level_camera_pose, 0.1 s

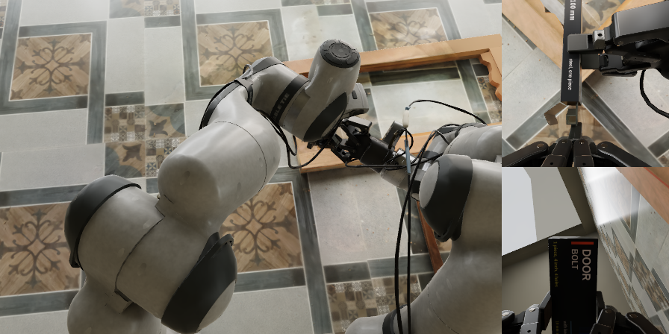R 210 992 534, -83 -1 56, -22 93 -31, 49. L 157 951 464, 0 100 0, 80 0 -60, 1. Camera 1192, 1 92 39, 100 -1 0
R553748384417499556478593469049 L539738366500600500580500440001

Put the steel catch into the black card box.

L542740369500600500580500440000
